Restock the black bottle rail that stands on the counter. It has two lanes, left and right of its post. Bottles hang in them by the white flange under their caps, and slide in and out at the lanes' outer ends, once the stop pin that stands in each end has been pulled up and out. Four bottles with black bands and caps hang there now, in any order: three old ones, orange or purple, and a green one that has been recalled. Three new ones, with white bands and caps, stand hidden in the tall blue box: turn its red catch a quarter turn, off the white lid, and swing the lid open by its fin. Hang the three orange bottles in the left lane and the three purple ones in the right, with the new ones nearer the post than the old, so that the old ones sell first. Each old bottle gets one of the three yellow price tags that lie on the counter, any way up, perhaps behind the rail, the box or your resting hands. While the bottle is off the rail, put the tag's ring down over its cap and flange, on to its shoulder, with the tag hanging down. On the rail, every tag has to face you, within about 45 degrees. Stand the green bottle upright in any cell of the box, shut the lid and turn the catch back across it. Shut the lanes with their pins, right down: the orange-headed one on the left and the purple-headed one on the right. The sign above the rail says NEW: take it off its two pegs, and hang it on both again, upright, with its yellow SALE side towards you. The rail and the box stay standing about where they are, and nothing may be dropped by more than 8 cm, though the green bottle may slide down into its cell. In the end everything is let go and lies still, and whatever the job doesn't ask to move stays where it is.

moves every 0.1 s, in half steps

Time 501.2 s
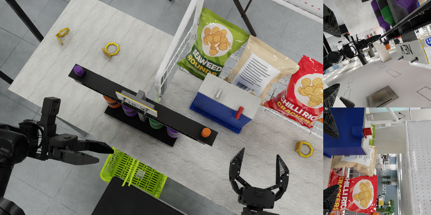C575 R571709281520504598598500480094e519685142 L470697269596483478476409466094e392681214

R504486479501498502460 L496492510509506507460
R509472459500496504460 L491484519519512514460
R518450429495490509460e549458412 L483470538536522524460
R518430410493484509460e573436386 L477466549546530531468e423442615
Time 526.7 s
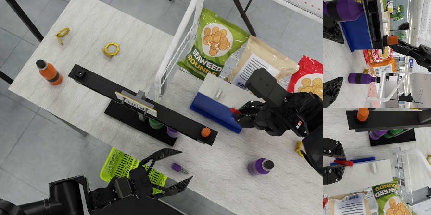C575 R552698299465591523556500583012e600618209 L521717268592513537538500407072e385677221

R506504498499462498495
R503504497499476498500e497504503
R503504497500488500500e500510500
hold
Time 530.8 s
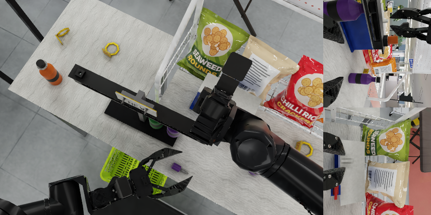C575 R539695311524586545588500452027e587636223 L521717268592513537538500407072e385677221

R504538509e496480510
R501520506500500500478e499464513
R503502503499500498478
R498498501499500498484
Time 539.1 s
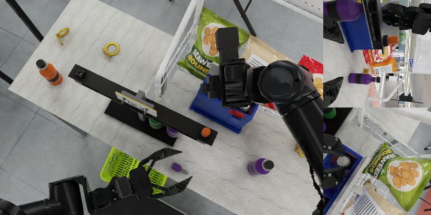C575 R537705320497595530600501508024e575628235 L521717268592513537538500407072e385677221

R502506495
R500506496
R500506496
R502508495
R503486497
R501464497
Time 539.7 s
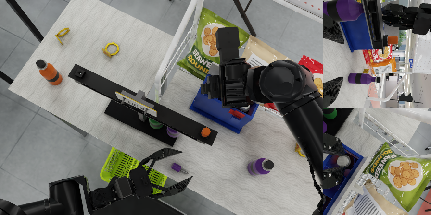C575 R537704319497596529600501508024e575627235 L521717268592513537538500407072e385677221

R503444501
R501434506
R501432508
R501430508
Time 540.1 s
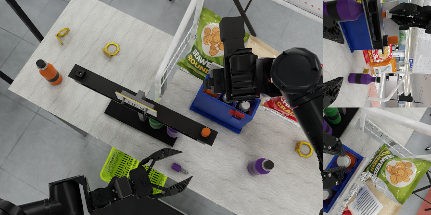C575 R538693319497596528600501508024e576622236 L521717268592513537538500407072e385677221

R501428508
R499428509
R499430507
R499430507
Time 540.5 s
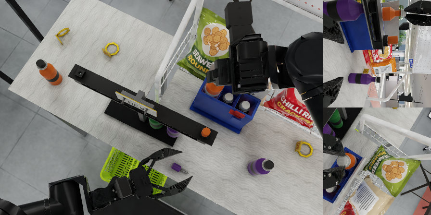C575 R538681319497596528600500508024e575615236 L521717268592513537538500407072e385677221

R499430507
R498430505
R496426502
R495420498
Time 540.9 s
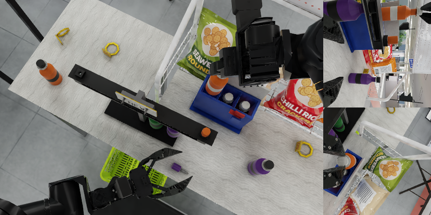C575 R538667318497596528600501508024e575607235 L521717268592513537538500407072e385677221

R491418469502496499490
R488418442504492498490
R506438417504488500490e560434431
R521456402503486501490e568438415
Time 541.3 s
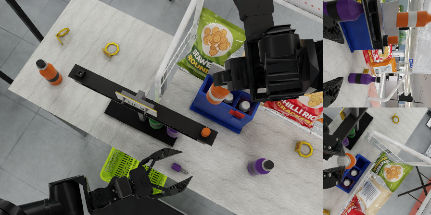C575 R538655305495596529599501514024e583598226 L521717268592513537538500407072e385677221

R550500398501486497490
R554536403502484499490
R551576415500482500490
R537596428501480502490
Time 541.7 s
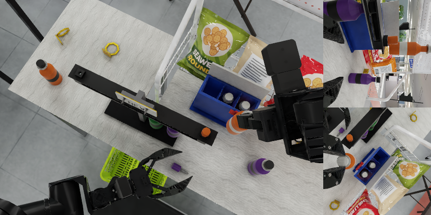C575 R550665287493596529597499526024e597602210 L521717268592513537538500407072e385677221

R512614441499478503490e538576456
R492618451500476504490e525576467
R459610461501474502490
R437606470501474502490
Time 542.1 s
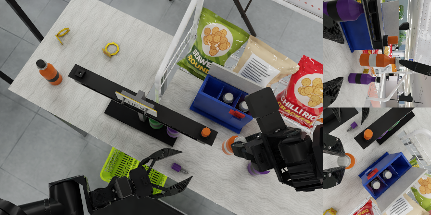C575 R549690277489596527591499542024e602618205 L521717268592513537538500407072e385677221

R422582481500476504490
R428562489500480504490
R449542498502488504490
R467534499501494502490
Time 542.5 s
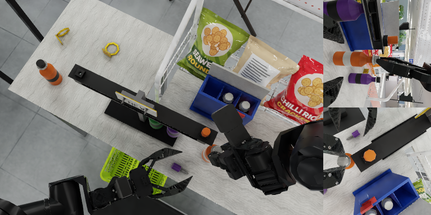C575 R538703275485596524585500552024e599627208 L521717268592513537538500407072e385677221

R484526504e497506503
R488526503e500504500
R495512504
R494500502
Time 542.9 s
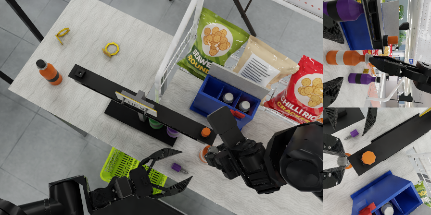C575 R536707275484596525585500553024e599629209 L521717268592513537538500407072e385677221

R496498502
R496498502
R496498502
R496498502
R496498502
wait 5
R500500500502500499523
R500500500502500499523
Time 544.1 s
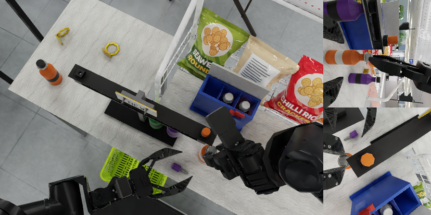C575 R535707275484595525585501553032e599628209 L521717268592513537538500407072e386677221

R504472498500500500519 L511508506502502495500
R506444499500500500508 L524514511503502488500
R513428505504510500490 L525518513504500490500
R519426505506518499488 L524516510503500492500
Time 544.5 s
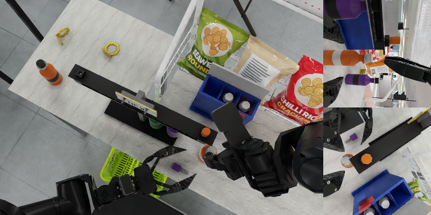C575 R537696275484595526587501549040e600623208 L525719270593506537537500407072e391681221

R519446503502518499490 L513510505
R515462509497514499500 L505504502
R511484506497508499500
R504494505
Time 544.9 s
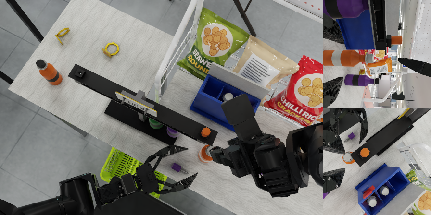C575 R539689276486595527591501542033e601618207 L526720270593504537537500407072e393682222

hold
hold
hold
L517506508
L531514517
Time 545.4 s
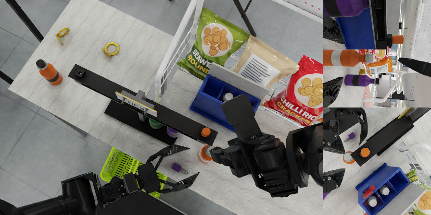C575 R539690276486595527591501541033e601618207 L528721271593504537537500407072e395684222

L545510524
L552508526
L544500521
L531500513
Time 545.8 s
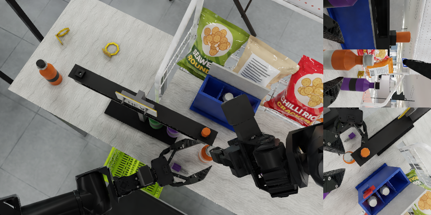C575 R539690276487595527591501541033e601618207 L537723276593504537537500407072e402687224

L516502506500498500463
L505500502500500500463
L500502500500500500469
L498502501500500500486
